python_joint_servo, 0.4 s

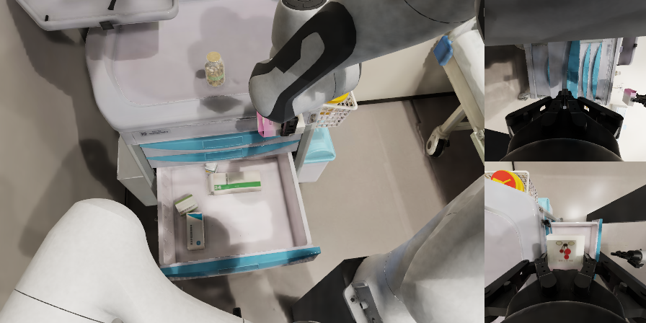R joints 37 4 -15 -153 2 157 65, 393 -100 75, 1 0 -100, -100 1 -1, 65. L joints -117 98 -12 -96 66 96 27, 15 60 -301, 98 0 -19, 19 0 98, 1. Camera -70 58 769, 46 -6 -88, -13 -99 0
right.servo_j([0.638, 0.065, -0.266, -2.670, 0.043, 2.745, 1.136])
right.gripper.move(0.065)
left.servo_j([-2.036, 1.714, -0.205, -1.672, 1.159, 1.675, 0.475])
left.gripper.move(0.001)

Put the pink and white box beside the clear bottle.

right.servo_j([0.502, 0.391, -0.232, -2.205, 0.163, 2.581, 0.934])
right.gripper.move(0.025)
left.gripper.move(0.000)
